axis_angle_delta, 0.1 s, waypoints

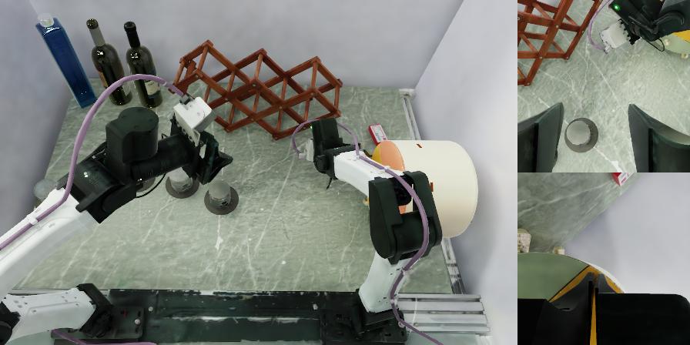R 415 -345 112, 54 -56 -62, 73 -5 68, 0. L 275 33 339, 61 -75 -27, -77 -63 1, 59. Camera -150 -23 944, 52 -3 -85, 0 -100 4

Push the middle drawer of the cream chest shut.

right position: -0.5 -2.3 -1.3; rotation: -0.56 0.73 -0.40 4.0
left rotation: 0.07 0.05 -1.00 0.4; gripper: 6.0
